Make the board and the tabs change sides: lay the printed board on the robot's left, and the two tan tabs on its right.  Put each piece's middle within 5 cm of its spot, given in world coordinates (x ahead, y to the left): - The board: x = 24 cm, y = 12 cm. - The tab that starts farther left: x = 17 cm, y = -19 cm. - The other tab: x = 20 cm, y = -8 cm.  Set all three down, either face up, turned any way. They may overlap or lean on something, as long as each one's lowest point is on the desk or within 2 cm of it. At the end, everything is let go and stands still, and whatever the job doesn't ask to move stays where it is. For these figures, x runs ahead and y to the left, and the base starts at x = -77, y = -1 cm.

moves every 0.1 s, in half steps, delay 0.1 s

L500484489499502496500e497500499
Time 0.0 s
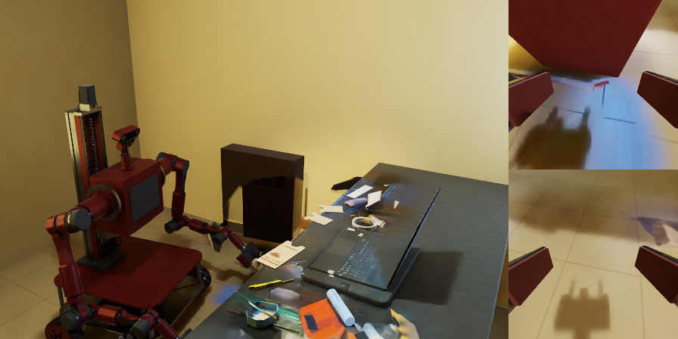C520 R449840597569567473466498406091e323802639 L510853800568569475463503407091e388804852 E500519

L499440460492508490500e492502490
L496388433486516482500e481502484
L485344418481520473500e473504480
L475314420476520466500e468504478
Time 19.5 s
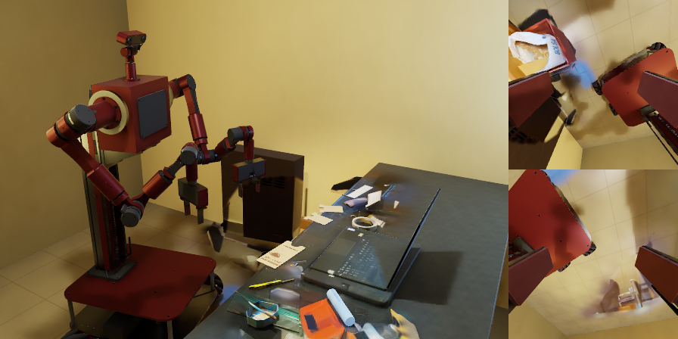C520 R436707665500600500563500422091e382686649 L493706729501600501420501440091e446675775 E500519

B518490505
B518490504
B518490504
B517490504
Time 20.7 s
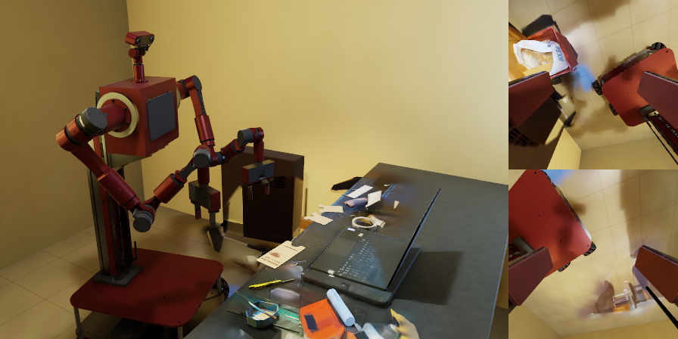C520 R449707656500600500565500424091e395686639 L504706722501600501422501438091e456675766 E500519

B517491505
B517491504
B517491504
B517490504
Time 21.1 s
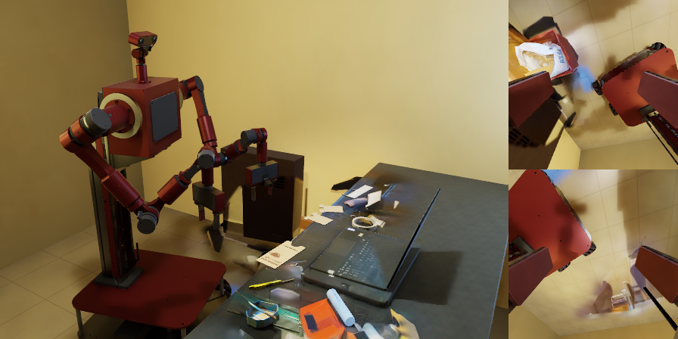C520 R453707653500600500566500425091e400686635 L507706719501600501422501437091e459675764 E500519

B517490505
B517490505
B518491505
B518491505
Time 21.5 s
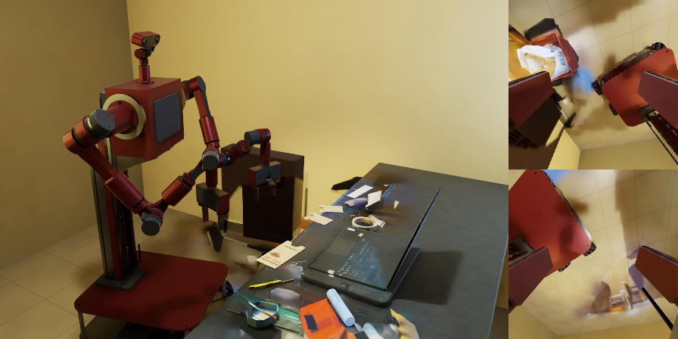C520 R457707650500600500566500425091e404686632 L511706717501600501423501436091e462675761 E500519

B518491505
B517490504
B517490504
B517490504
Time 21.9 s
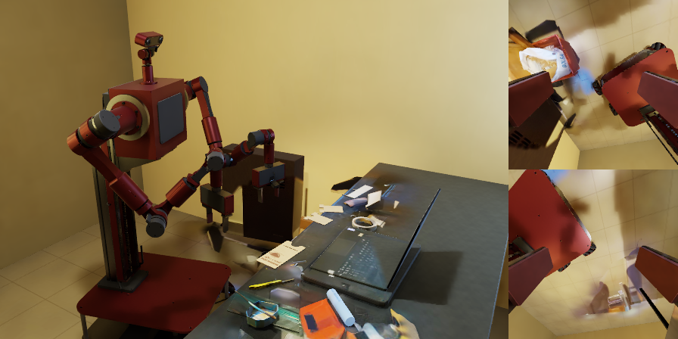C520 R462707648500600500567500426091e409686629 L515706715501600501423501436091e466675758 E500519

B517491505
B517491505
B517491505
B517490505
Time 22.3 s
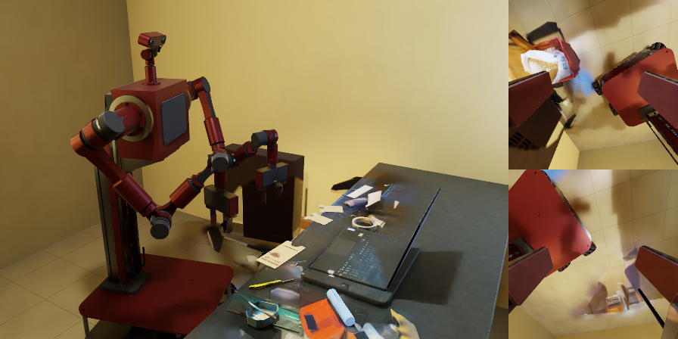C520 R466707645500600500568500426091e413686626 L519706713501600501424501435091e469675755 E500519

B518490505
B518490504
B518490504
B517491504
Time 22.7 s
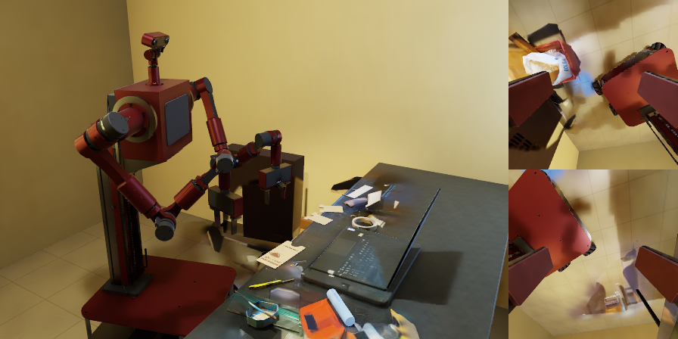C520 R470707642500600500568500427091e417686623 L522706710501600501424501435091e473675753 E500519

B517491505
B517491505
B517490505
B517490505
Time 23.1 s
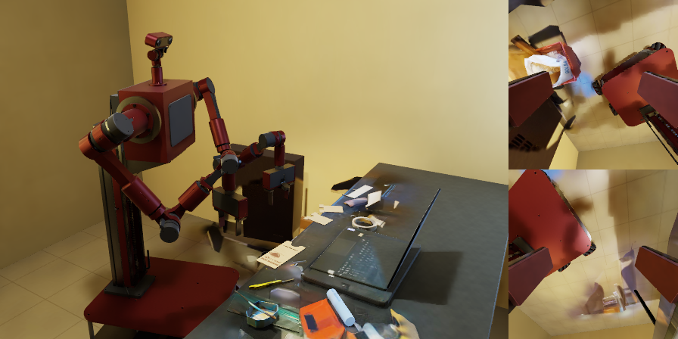C520 R475707640500600500569500428091e422686619 L526706708501600501425501434091e476675750 E500519

B517490505
B517490505
B517491504
B518491504
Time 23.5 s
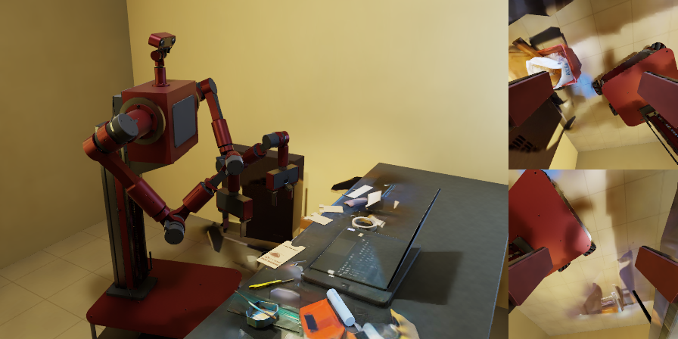C520 R479707637500600500570500428091e426686616 L530706706501600501426501433091e479675748 E500519

B518491504
B518490505
B517490505
B517490505
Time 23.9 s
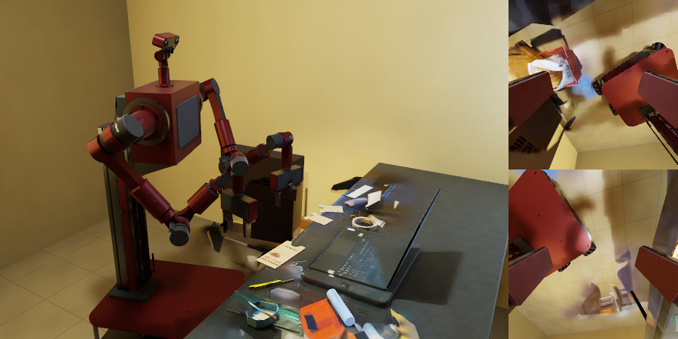C520 R484707634500600500570500429091e431686613 L534706704500600501426501433091e483675745 E500519

B517490505
B517490504
B517490505
B517491505
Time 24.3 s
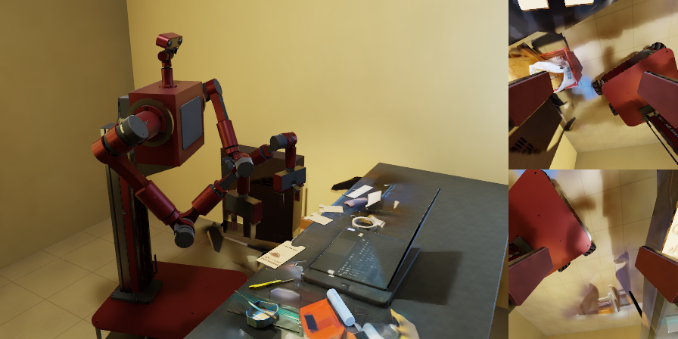C520 R488707632500600500571500429091e436686610 L537706702500600501427501432091e486675742 E500519

B517491505
B517491505
B517490504
B517490504
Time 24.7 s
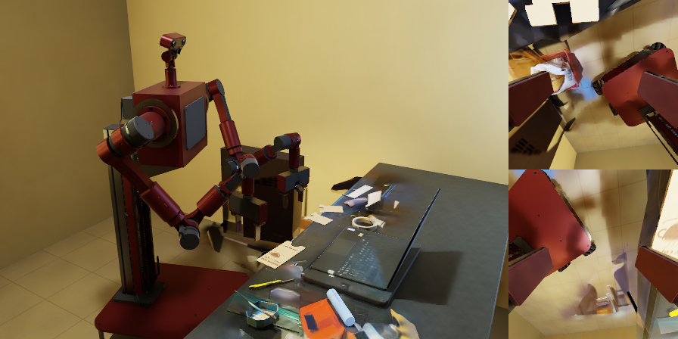C520 R492707630500600500571500430091e440686607 L541706700500600501427501431091e490675740 E500519

B517490504
B518490505
B518491505
B518491505
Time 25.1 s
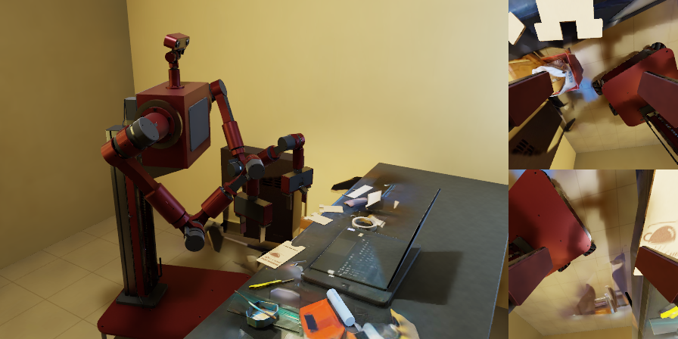C520 R497707627500600500572500431091e445686604 L545706697500600501428501431091e493675737 E500519

B517491505
B517490504
B517490504
B517490505
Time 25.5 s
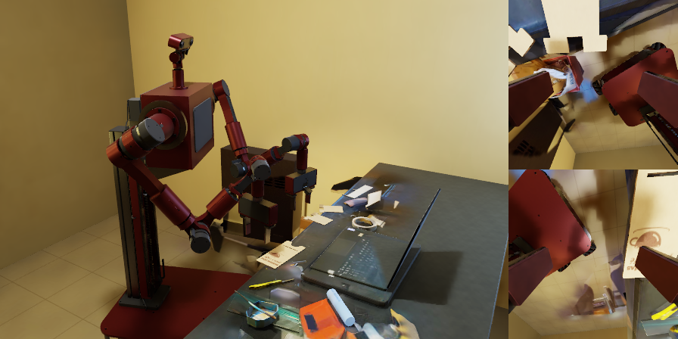C520 R501707625500600500573500431091e450686602 L549706695500600501429501430091e497675735 E500519

B517490505
B517490505
B517490505
B517491504
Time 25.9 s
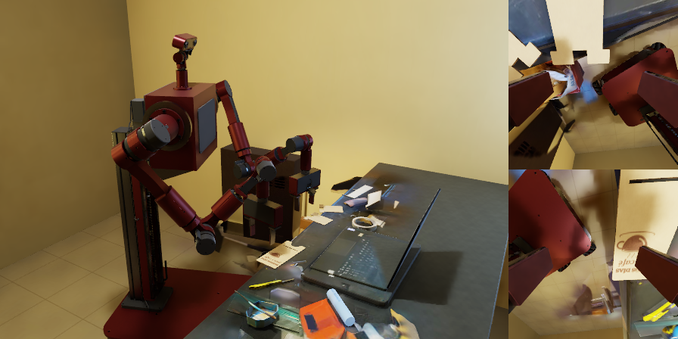C520 R506707622500600500573500432091e454686599 L553706693500600501429501429091e500675732 E500519

B517491504
B517491504
B517490505
B517490505
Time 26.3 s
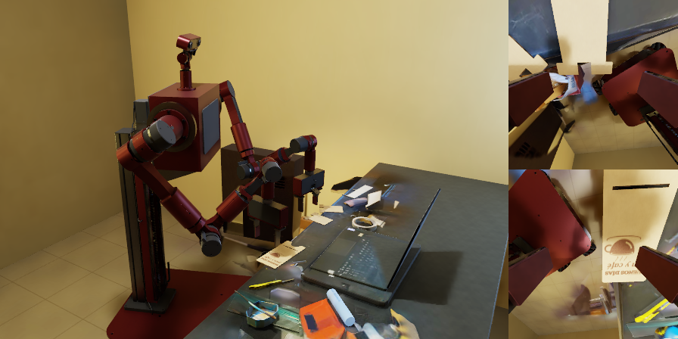C520 R510707620500600500574500432091e459686596 L557706692500600501430501429091e504675730 E500519

B518490505
B518490505
B518490505
B517490505
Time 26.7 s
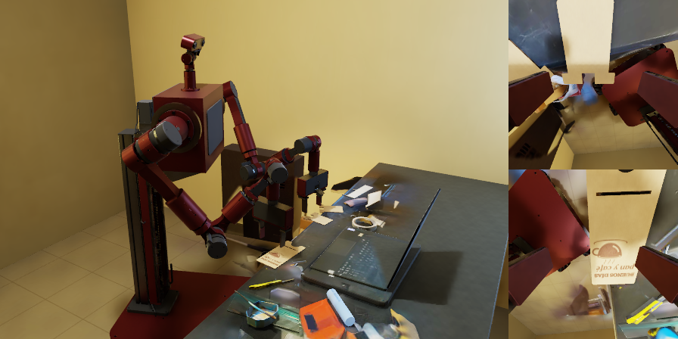C520 R515707617500600500574500433091e464686593 L561706690500600501430501428091e507675728 E500519

B517491504
B517491504
B517491504
B513493503
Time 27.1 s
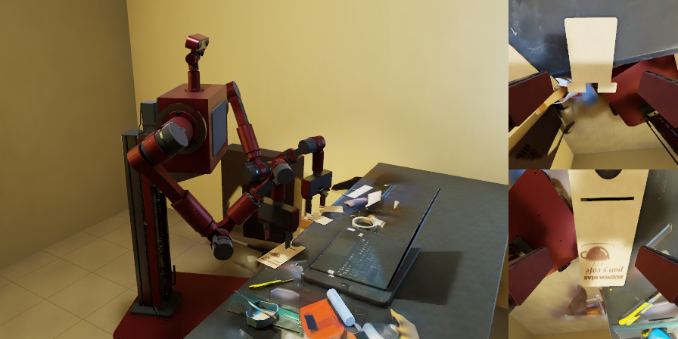C520 R519707615500600500575500434091e468686591 L565706688500600501431501428091e511675725 E500519

B508495502
B504497501
hold
hold
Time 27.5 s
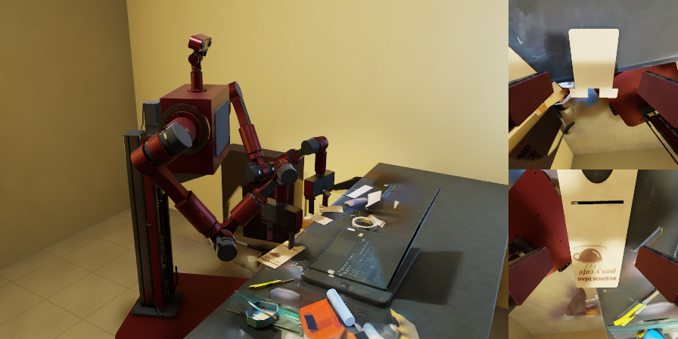C520 R521707614500600500575500434091e470686589 L566706687500600501431501427091e513675724 E500519

hold
R502506500 L504508499
R504512499 L506514499
R504514499500498500500 L506514497
R504510499 L506510497
R502510500 L504510499
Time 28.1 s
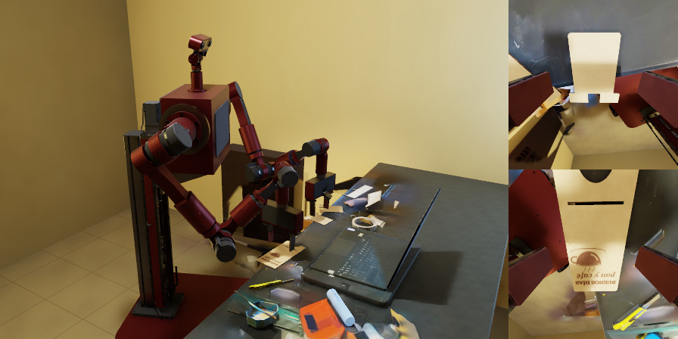C520 R522709614500600500576500435091e469687589 L568709686501600500431501428091e513675725 E500519

R502510500 L502510500
R502510500 L500510500
R502508500 L502510500500498502500
R500508500 L502508500
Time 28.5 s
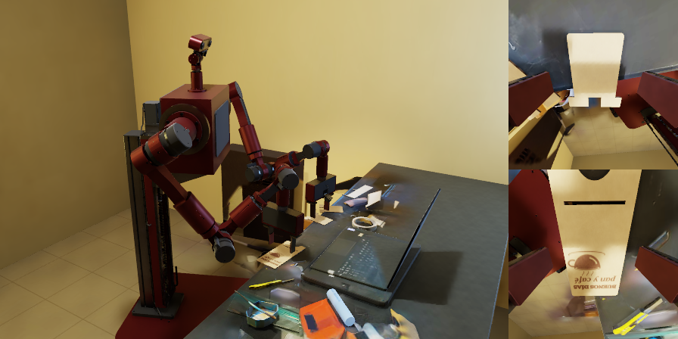C520 R523711614500600500576500435091e469687589 L568711686500600501431500427091e512675725 E500519

R500506500 L502504500
R500506500 L500506500
R500506500 L500506500
R500504500 L500506500
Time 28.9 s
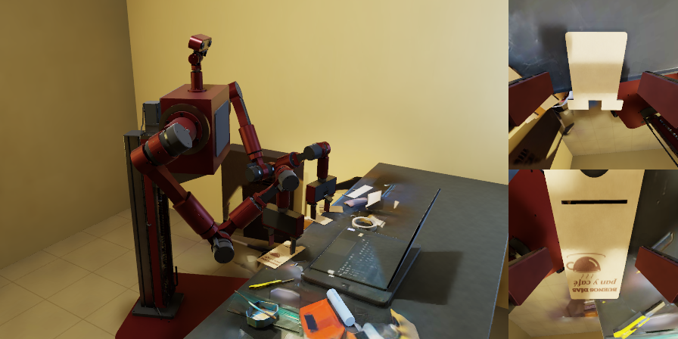C520 R523712614500600500576500435091e468688588 L568712686500600501432500427091e512676725 E500519

R500504500 L500506500
R500504500 L500504500
R500504500 L500504500
R500504500 L500504500
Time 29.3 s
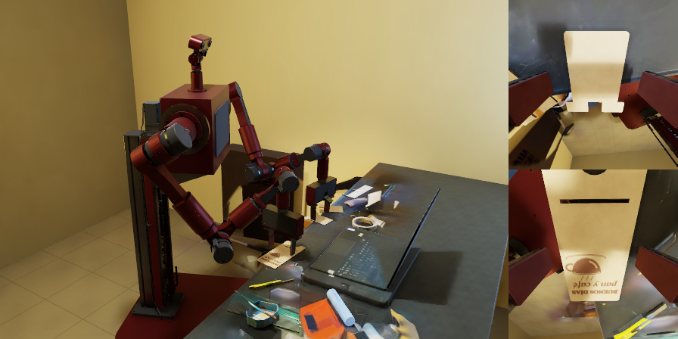C520 R523713614500600500576500435091e467688588 L568713686500600500432500427091e512676726 E500519

R500504500 L500504500
R500504500 L500504500
R498504500 L500504500
R500504500 L500504500
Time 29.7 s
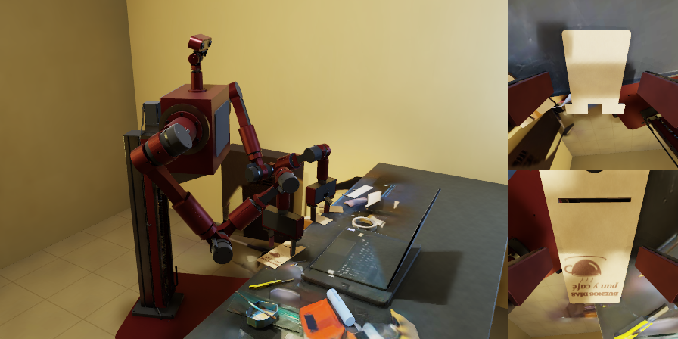C520 R523714614500600500576500435091e467688588 L568714686500600500432500427091e512676726 E500519

R500504498
R500504500 L500504500
R500504500 L500504500
L500504500
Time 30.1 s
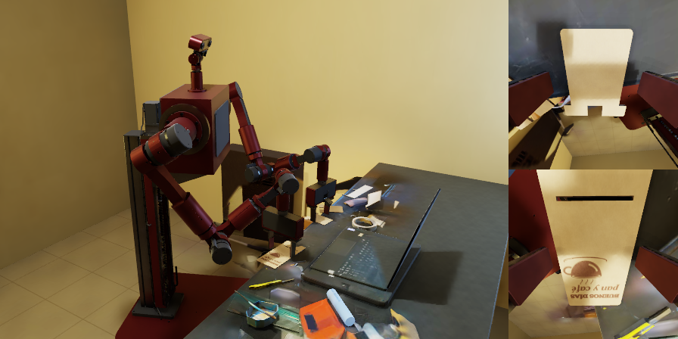C520 R523715614500600500576500435091e466688588 L568715686500600500432500427091e512676726 E500519

hold
hold
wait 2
R500504500498500498500 L500502500500500498492
R502508498 L498506500500500498492
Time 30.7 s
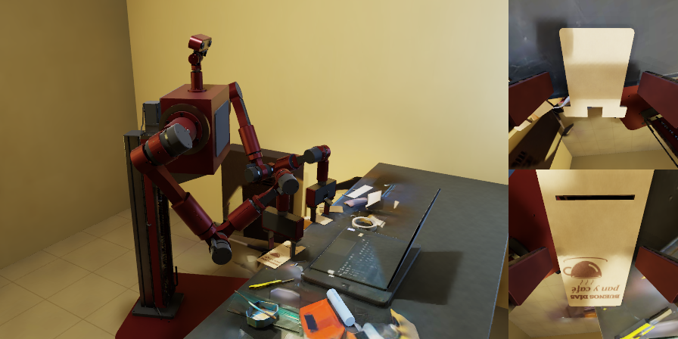C520 R523716614500600500576500435091e466689588 L568716686500600500432500427085e511677726 E500519

R502508498 L498508500
R500508500 L500508500
R500508500 L500508500
R500508500 L500508500
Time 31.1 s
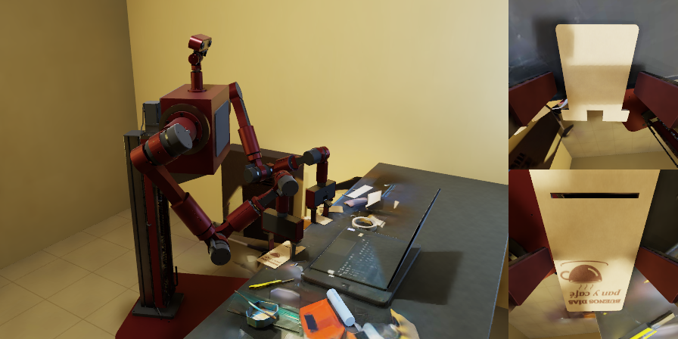C520 R523717614501600499576499435091e465689588 L568718686500600500432500427083e511677727 E500519

R500504500500500500460 L500504500500500500460
R500500500500500500460 L500502500500500500460
R500500500500500502460 L500500500500500500460
R500502500500498502460 L500498498500500500460
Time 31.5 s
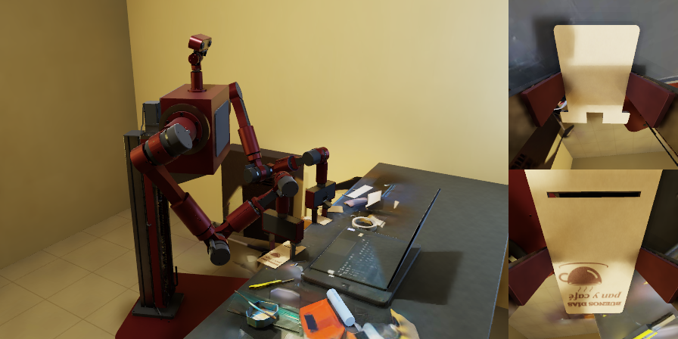C520 R523718614501600499575499434087e465689587 L568718685501600500431500428064e510677727 E500519

R498502500500498500460 L500500502502500500460
R498494500 L500494502
R500488500 L500488500
R502482500 L502484498
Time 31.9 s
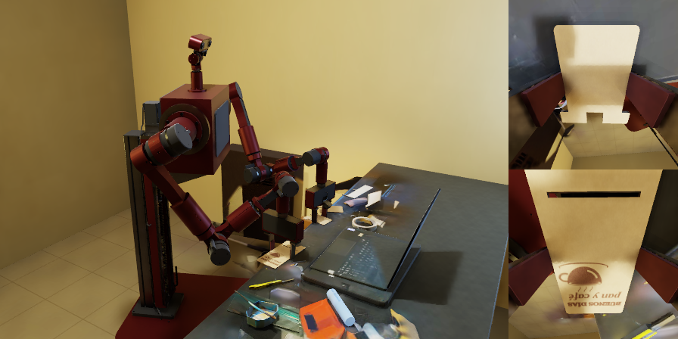C520 R523717614500600499576499435087e466689587 L568717686500600501431501427064e511677726 E500519

R504478497 L504482497
R506476497 L506482497
R508476497 L507482495
R509476495 L507480495
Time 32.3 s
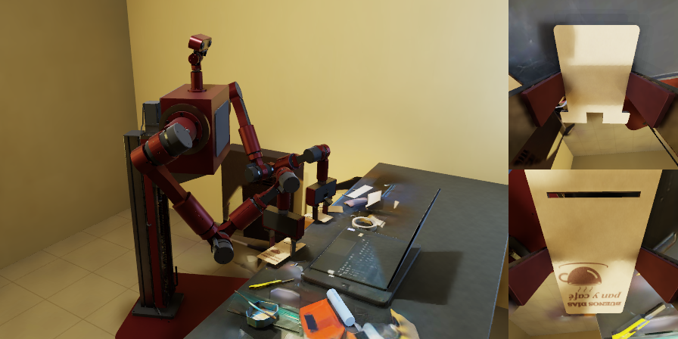C520 R524713613500600499576499435087e469688588 L569713685501600501431501427063e512675725 E500519

R509476495 L507480495
R509476495 L509482493
R511476494 L511482492
R513476492 L513480492
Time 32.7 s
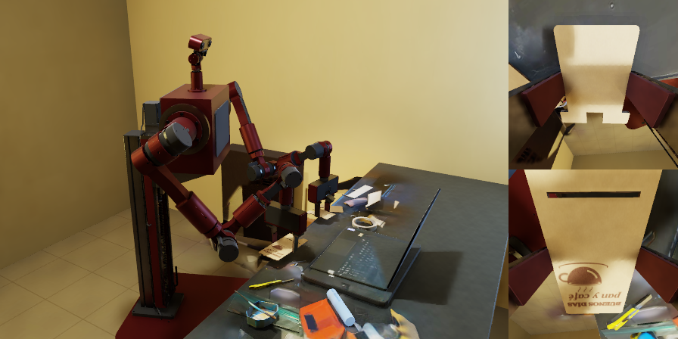C520 R526707612500600499576499435087e473686587 L571709684501600501431501427063e515673724 E500519

R513476492 L513480492
R508486497 L508488497
R502496500
hold
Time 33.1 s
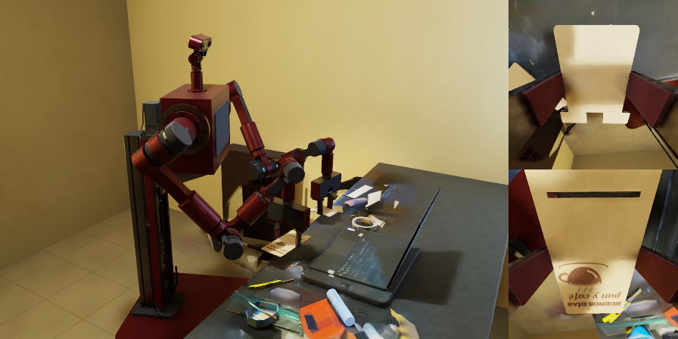C520 R527704611500600499576499435087e477683587 L573707683501600501431501427063e517671722 E500519

hold
R521488479500504498490e514494496
R570458427497512492490e549474487
R610422371494520489490e585448475
R620396337495524491490e604428466
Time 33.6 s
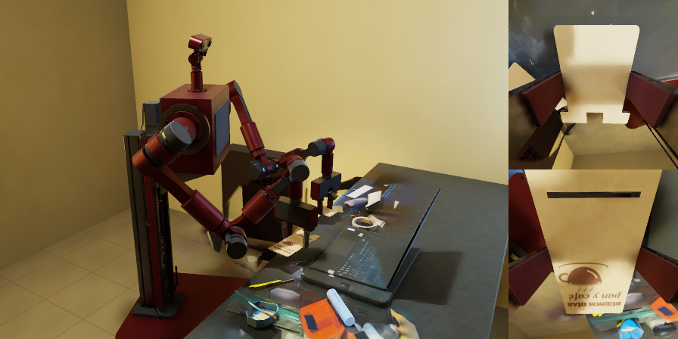C520 R541695596505600497571494430087e486678584 L573707683501600501431501427063e517671722 E500519

R601388337499524492490e604416464
R570402368503520493490e582424470
R537436420504512497490e552448480
R512474472e519478493
